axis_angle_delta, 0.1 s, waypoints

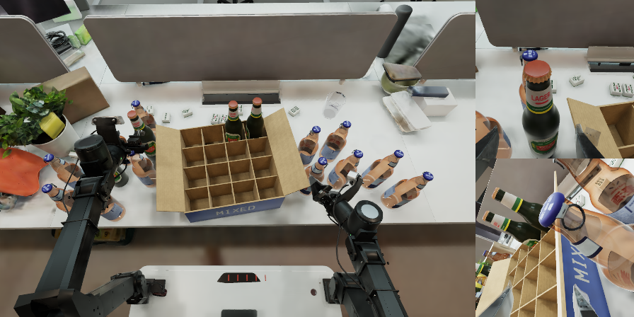R 297 -233 197, 87 43 -23, 7 -59 -81, 48. L 424 341 270, 92 0 -40, 1 -100 3, 55. Camera -8 2 896, 48 0 -87, 0 -100 0

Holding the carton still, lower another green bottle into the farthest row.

right position: -1.5 0.6 -2.2; rotation: 0.43 0.59 0.68 2.9; gripper: 4.8
left position: 1.5 0.7 2.3; rotation: 0.41 -0.91 0.09 3.6; gripper: 5.6
